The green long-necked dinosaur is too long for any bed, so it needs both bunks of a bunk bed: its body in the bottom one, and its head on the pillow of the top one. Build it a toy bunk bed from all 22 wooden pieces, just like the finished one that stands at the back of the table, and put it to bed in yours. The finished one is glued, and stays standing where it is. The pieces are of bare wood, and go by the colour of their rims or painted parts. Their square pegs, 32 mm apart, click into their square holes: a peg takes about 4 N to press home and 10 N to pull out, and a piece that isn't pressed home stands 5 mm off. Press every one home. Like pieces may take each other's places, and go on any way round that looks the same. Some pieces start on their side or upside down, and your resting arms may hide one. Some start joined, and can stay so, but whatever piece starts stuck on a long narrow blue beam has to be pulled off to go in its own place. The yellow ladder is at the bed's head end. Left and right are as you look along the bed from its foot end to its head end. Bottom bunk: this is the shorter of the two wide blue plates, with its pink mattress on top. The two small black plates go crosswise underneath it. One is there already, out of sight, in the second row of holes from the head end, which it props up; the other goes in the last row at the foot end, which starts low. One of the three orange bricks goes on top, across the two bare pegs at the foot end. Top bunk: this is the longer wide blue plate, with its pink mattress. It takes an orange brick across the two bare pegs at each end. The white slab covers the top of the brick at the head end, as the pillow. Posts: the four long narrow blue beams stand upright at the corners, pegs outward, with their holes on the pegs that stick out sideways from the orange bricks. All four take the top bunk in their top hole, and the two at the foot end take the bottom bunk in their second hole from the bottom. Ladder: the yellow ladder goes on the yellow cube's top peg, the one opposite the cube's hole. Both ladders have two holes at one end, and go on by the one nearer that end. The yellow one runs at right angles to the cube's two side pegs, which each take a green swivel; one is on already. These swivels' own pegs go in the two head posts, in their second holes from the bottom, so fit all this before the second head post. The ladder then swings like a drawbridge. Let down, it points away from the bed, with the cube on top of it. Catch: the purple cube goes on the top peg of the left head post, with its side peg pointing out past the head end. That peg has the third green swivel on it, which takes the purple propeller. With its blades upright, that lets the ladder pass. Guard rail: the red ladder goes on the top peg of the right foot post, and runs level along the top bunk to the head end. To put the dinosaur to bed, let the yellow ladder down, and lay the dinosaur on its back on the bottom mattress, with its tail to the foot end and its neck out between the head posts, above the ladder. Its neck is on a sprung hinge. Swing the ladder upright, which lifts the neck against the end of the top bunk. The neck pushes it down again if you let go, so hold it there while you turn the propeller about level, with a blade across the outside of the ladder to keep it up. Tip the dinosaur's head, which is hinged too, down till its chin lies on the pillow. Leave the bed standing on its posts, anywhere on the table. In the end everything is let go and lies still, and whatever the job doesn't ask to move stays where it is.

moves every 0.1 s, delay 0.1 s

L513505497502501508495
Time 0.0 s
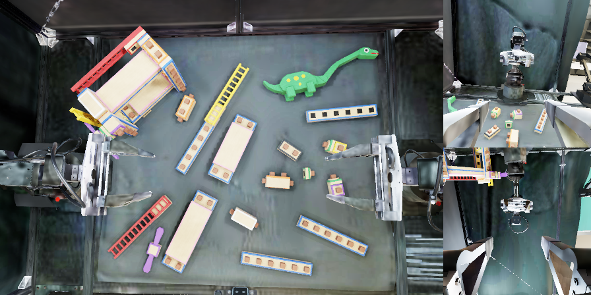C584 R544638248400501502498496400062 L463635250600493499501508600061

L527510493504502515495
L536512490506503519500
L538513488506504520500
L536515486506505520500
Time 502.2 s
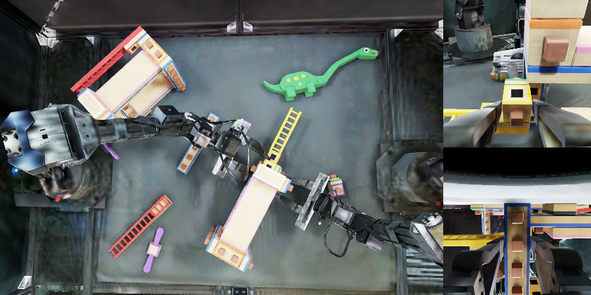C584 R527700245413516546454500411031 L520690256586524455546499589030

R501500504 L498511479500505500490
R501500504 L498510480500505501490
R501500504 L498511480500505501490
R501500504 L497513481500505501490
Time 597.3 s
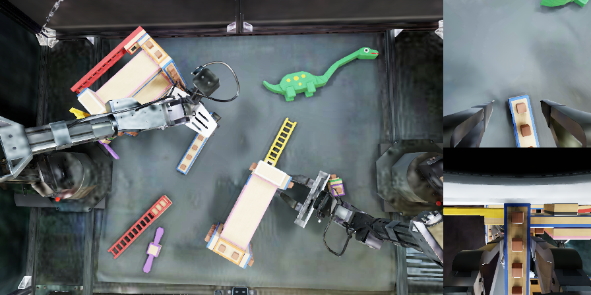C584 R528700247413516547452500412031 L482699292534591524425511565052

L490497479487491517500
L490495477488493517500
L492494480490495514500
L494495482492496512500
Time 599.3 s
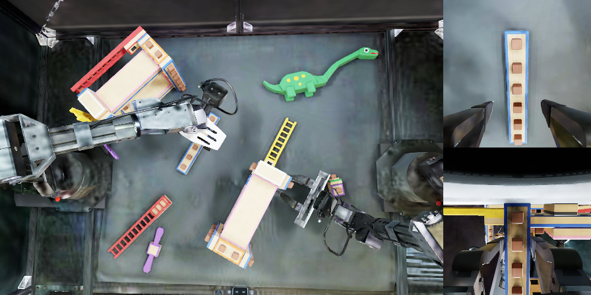C584 R528700247413516547452500412031 L476698277500600500415500553052

hold
hold
L500511500
L500520499
L498520499
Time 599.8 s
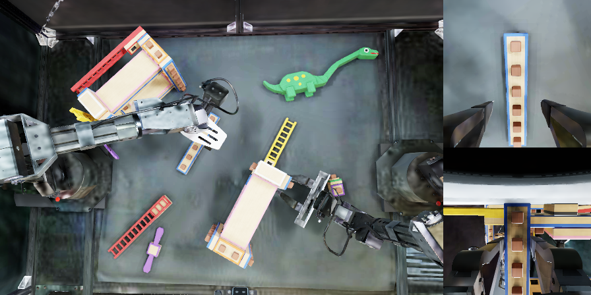C584 R528700247413516547452500412031 L477700277500600500415500553052

L496519498
L495518498
L495518498
L495516498
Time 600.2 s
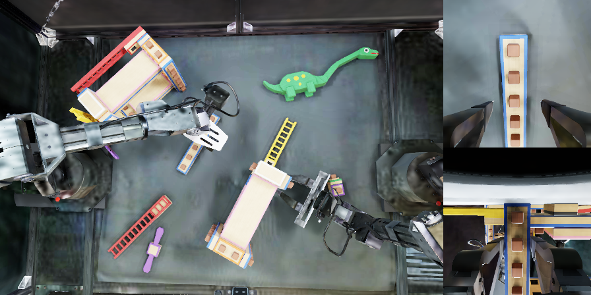C584 R528700247413516547452500412031 L477705277501600501415500553052

L496512498
L496511498
L495512498
L495512498
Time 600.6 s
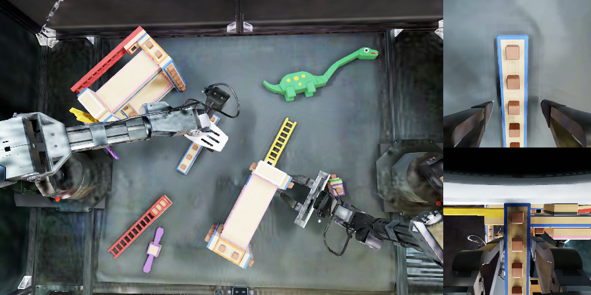C584 R528700247413516547452500412031 L477709277501600501415500553052

L495512499
L495508499
L495505499
L495504499
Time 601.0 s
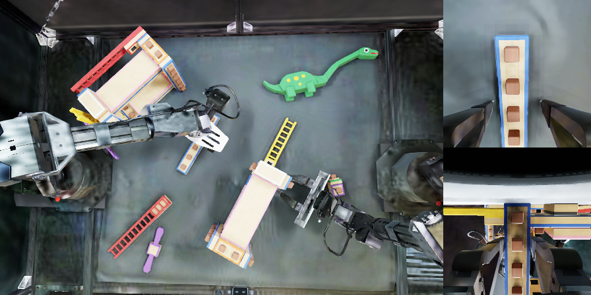C584 R528700247413516547452500412031 L477711277501600501415500553052

L495503499
L495503499
L496502499
L498501500
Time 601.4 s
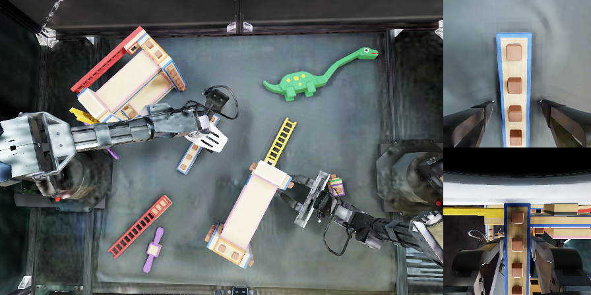C584 R528700247413516547452500412031 L476712276500600500415500553052

L499501500500500500460
L499500500500500500460
L500500500500500500460
L500500500500500500470
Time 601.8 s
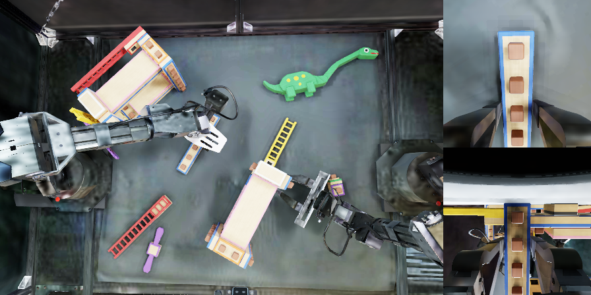C584 R528700247413516547452500412031 L476712276500600500415500553031

L500500500500500500470
L500499500500500499470
hold
hold
hold
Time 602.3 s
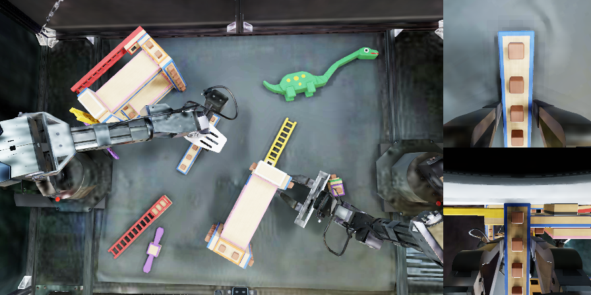C584 R528700247413516547452500412031 L476712276500600500415500553031

hold
R500500500500500500524 L501490500
R500500500500500500524 L501481500
R499485501499501500522 L502469500
R499471502499501499505 L504461501
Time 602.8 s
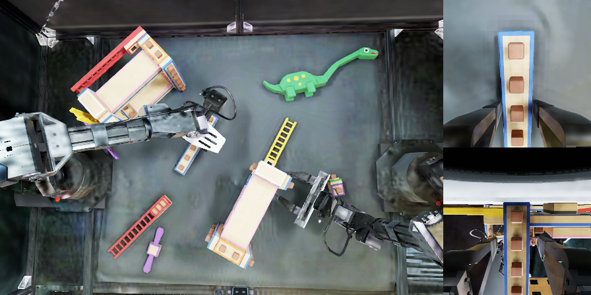C584 R527699246413516547452500412054 L474709276498600500415499553031

R498461503 L512467507502496493490
R499460505498501498500 L519478513503492487490
R500474505498501498500 L517487512502493489490
R501490504 L519494514503493486490
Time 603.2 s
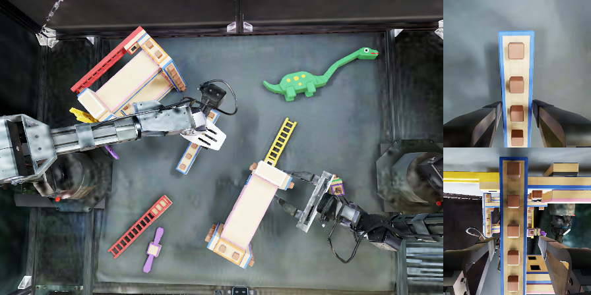C584 R526686246413517547453500412055 L478701278507600502413505548031

R501500503 L522499514503492483490
R500501503 L528500513504491479490
R500501502 L529500512504492478490
R501502502 L529498511504493477490
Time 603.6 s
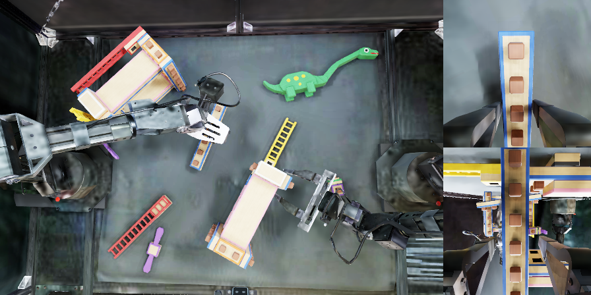C584 R527685247414518547452500412055 L486703281527596507412522541031

L528496510504493477490
R500501501500501500460 L526492510503492477490
R500501501500501500460 L524490510503493477490
R500501501500501500460 L522487511504493476490
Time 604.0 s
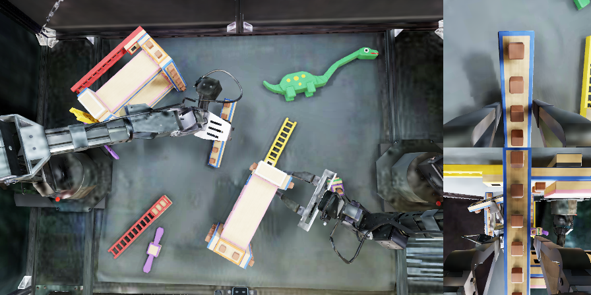C584 R527686247414519547452500412031 L495703283550585514417543535031

R499501500500500500470 L520484511504493476490
R499500500500500500470 L517482510503493476490
R500500501500500500470 L513482509503493477490
R499503500 L511482505504497479490
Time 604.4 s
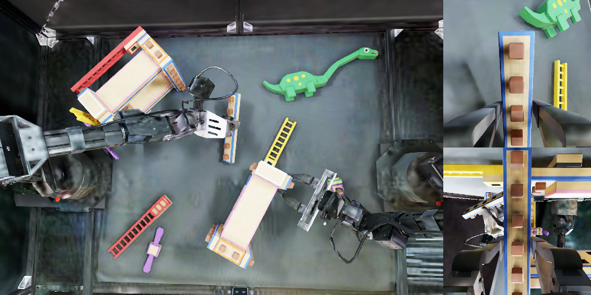C584 R527686247414519547452500412031 L500699287569569524428563528031

R500505500 L509482503508502482490
R500504500 L509483501513508488490
R500504500 L508485499516512493490
R500503500 L508486497518514496490
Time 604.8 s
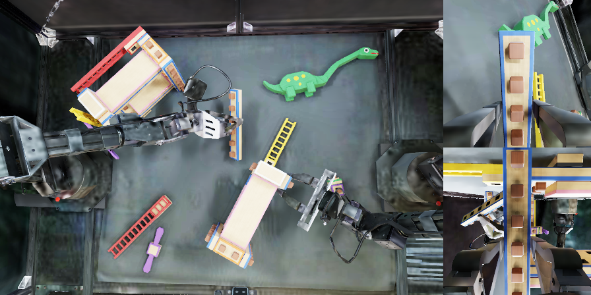C584 R527686247414517547452500412031 L502695287579555526439570537031

R500504500 L508487496519514497490
R500504500 L507486496519514496490
R500504500 L507487494519515496490
R500503500 L506487492519515496490
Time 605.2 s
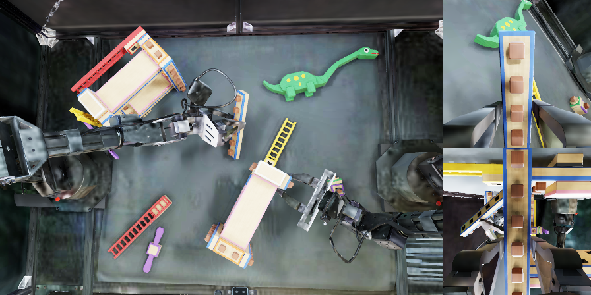C584 R527686247414517547452500412031 L504692285585548523449561561031

R500503500 L507486491519515496490
R500503500 L506486490518515495490
R500503500 L505486489518515495490
R500503500 L505487489518515495490
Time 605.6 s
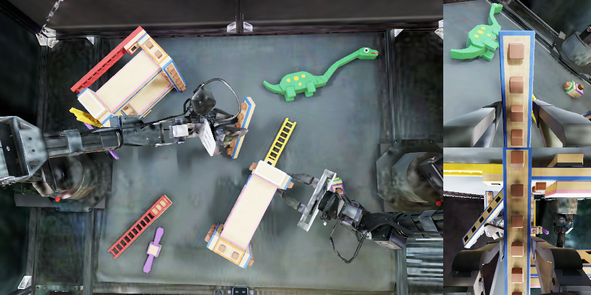C584 R527686247414517547452500412031 L506689281591540515467545583031

R500503500 L504487488518515495490
R500503500 L502488486518515494490
R500503500 L500490483517516494490
R500503500 L499492480516516494490
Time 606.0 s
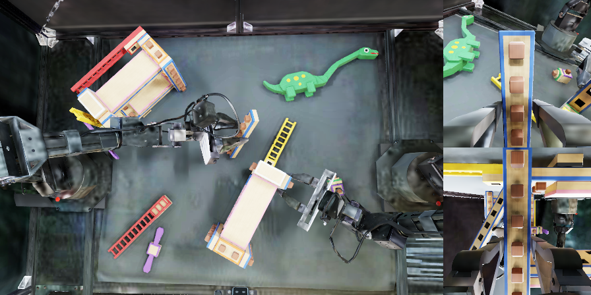C584 R527686247414517547452500412031 L507686275594533505485528595031

R500503500 L498493479515516494490
R500503500 L496494478515517494490
R500503500 L495496477513516494490
R500503500 L497497485509511496490
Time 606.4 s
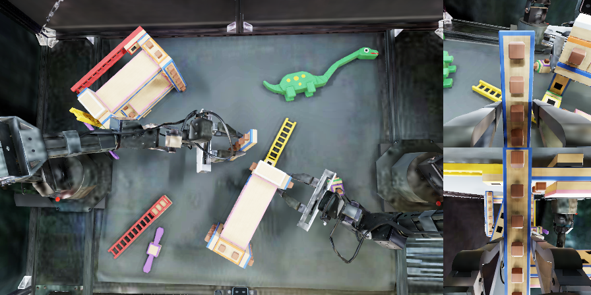C584 R527686247414517547452500412031 L506685268595529492504513599031

R500503500 L497498489507509496490
R500503500 L496499490507508497490
R500503500 L496498490506508497490
R500503500 L497499492505506497490
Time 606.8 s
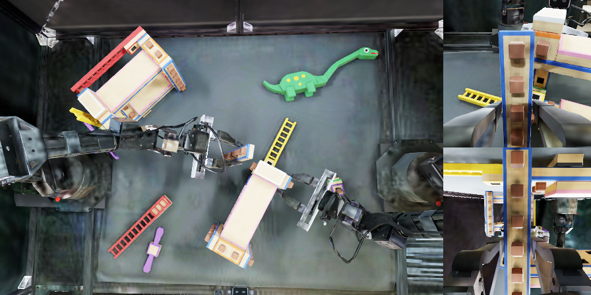C584 R527686247414517547452500412031 L504685262595527483517503598031

R500503500 L499499496503504498490
R500503500 L499499497502503498490
R500503500 L498499496503504498490
R500503500 L497499495504504498490
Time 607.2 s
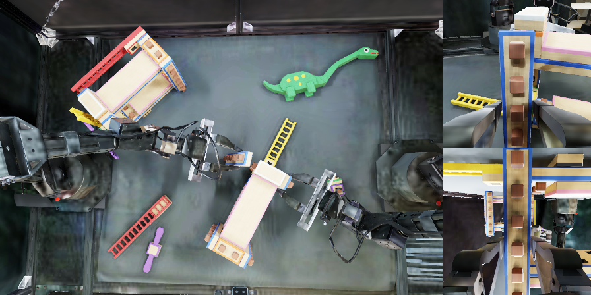C584 R527686247414517547452500412031 L503684259594526477524498597031

R500503500 L498499496503504498490
R500503500 L499499498502503498490
R500503500
R500503500 L500499503
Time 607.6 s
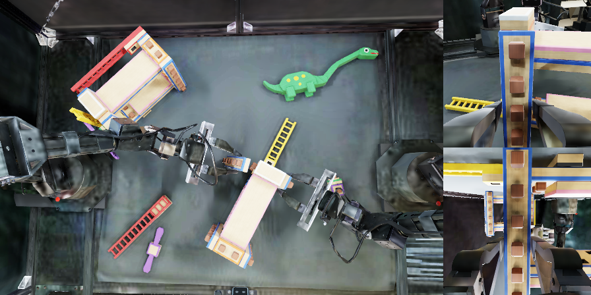C584 R527686247414517547452500412031 L502684257593525474528495596031

R500503500 L501500504
R500503500 L501500504
R500503500 L501500503
R500503500
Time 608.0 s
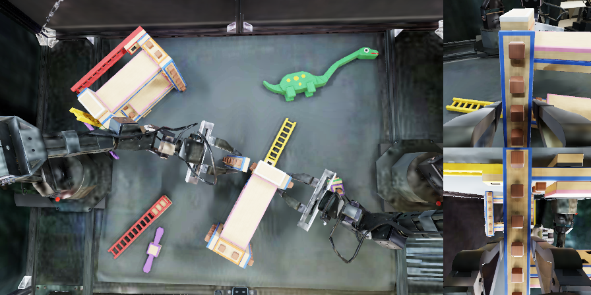C584 R527686247414517547452500412031 L502684258593525474528495596031

R500503500
R500503500
R500503500
R500503500
R500503500 L504500499
R500503500 L507500498500499501490
R500503500 L507499496
R500503500 L506499494
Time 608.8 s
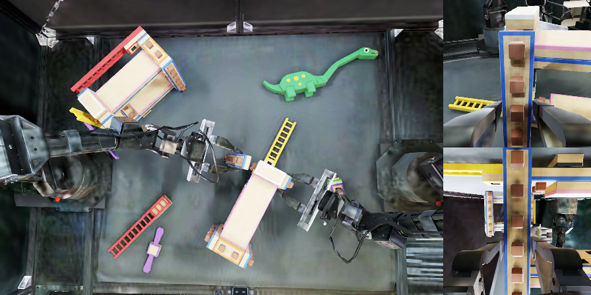C584 R527686247414517547452500412031 L503685259594525476526495596031

R500503500 L505499494
R500503500 L504500494
R500503500 L504501496
R500503500 L503503498
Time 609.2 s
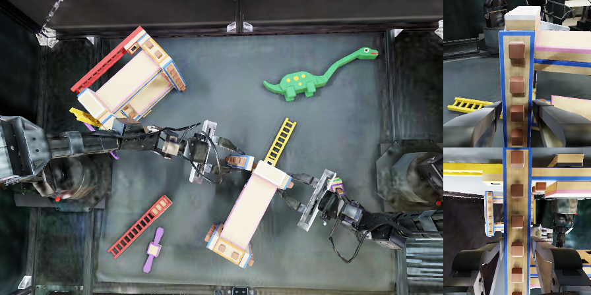C584 R527686247414517547452500412031 L505685258594526476526496596031

R500503500 L504503500
R500503500 L503504501
R500503500 L503503502
R500503500 L503504504
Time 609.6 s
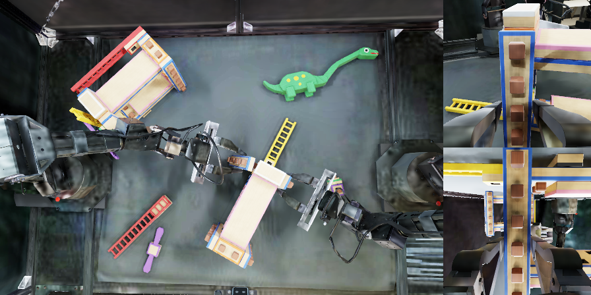C584 R527686247414517547452500412031 L506686258593525475527495596031

R500503500 L502504503
R500503500 L501504504
R500503500 L500504504
R500503500 L500503504
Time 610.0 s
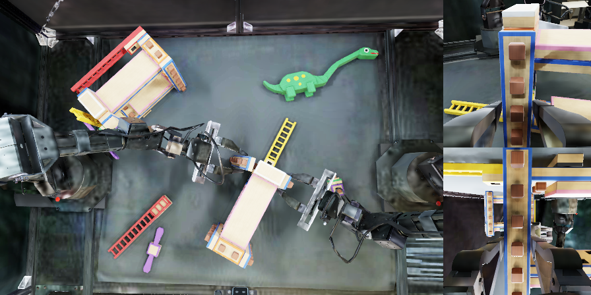C584 R527686247414517547452500412031 L506686258593524474528495596031

R500503500 L500504504
R500503500 L500504504
R500503500 L500503504
R500503500 L499503503
R500503500 L499502503
R500503500 L501502502499502499490
R500503499 L503502502497504497490
R500503499 L503503501497506496490
R500503499 L503502501496507495490
R500503499 L504501500496507495490
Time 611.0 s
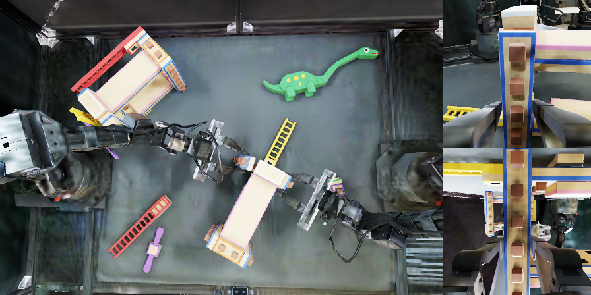C584 R527686247414517547452500412031 L508686258592519467535496594031

R500503499 L504501500496506496490
R500503499 L504502500497506496490
R500503499 L504501499497506496490
R500503499 L503502500498504497490
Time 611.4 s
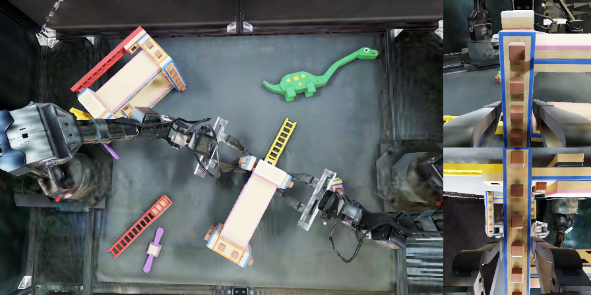C584 R527686247414517548451499413031 L509686258590512459542497591031

R500503499 L503501500
R500503499 L502502500
R500503499 L502502499
R500503499 L502501500
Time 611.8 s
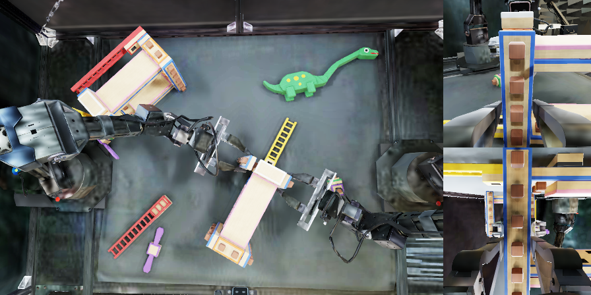C584 R527686247414517548451499413031 L509686258590510457544497590031

R500503499 L502501500
R500503499 L502502500
R500503499 L502502500
R500503499 L502501499499500502490
R500503499 L502500499
R500503499 L502498498498501502490
R500503499 L502498497497502502490
R500503499 L502496497497502502490
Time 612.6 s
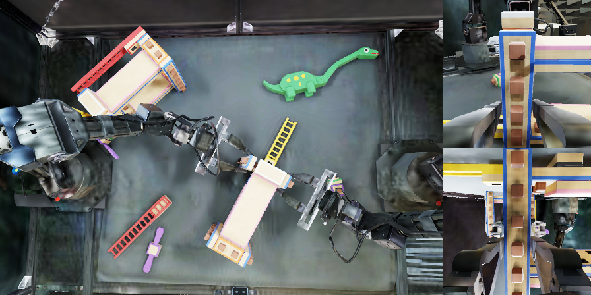C584 R527686247414517548451499413031 L509686258589511456545499590031

R500503499 L502496498498502501490
R500503499 L501496498
R500503499 L501495498
R500503499 L501496499
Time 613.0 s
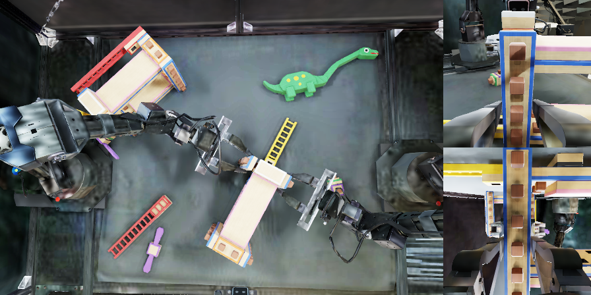C584 R527686247414517548451499413031 L509686257588512454546500589031

R500503499 L501496499
R500503499 L501496499
R500503499 L501497499
R500503499 L501496499
R500503499 L501496499
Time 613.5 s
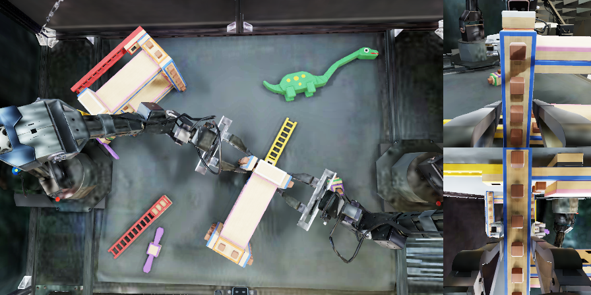C584 R527686247414517548451499413031 L509686257588512454546501589031

R500503499 L502495499
R500503499 L502493499
R500503499 L502492498499501498490
R500503499 L502491498499501497490
R500503499 L504491497498501496490
R500503499 L504492497498502494490
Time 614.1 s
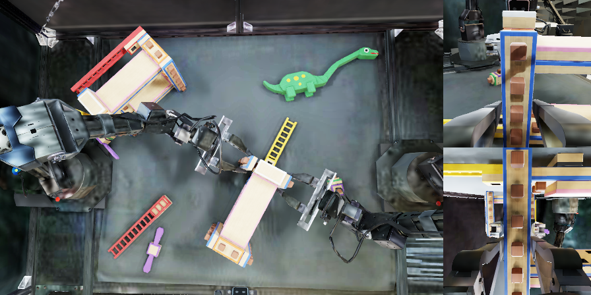C584 R527686247414517548451499413031 L509686257588512454547501588031

R500503499 L505492497497502493490
R500503499 L505492496498501493490
R500503499 L504492496499501494490
R500503499 L504492497500500496490
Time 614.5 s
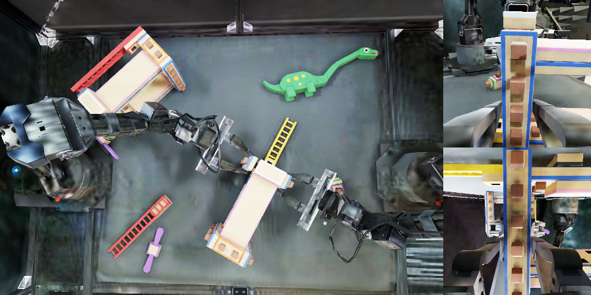C584 R527686247414517548451499413031 L510686257588507452548502588031

R500503499 L503492497500501496490
R500503499 L503492498500500497490
R500503499 L503492498500500497490
R500503499 L503493498
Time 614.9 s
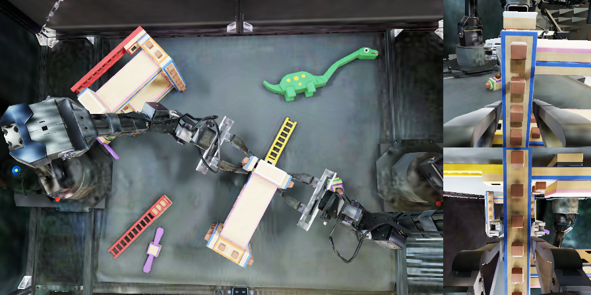C584 R527686247414517548451499413031 L510686257588506452548502588031

R500503499 L502493498
R500503499 L502492499
R500503499 L502494499
R500504499 L502494499
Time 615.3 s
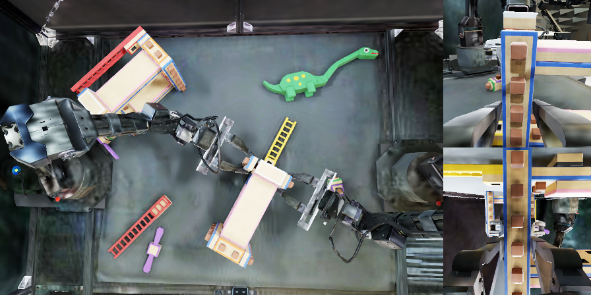C584 R527686247414517548451499413031 L510686257588506452548502588031

R500504499 L502496499499500497490
R500504499 L502497499499500496490
R500503499 L502499498498500495490
R500503499 L503500497498500495490
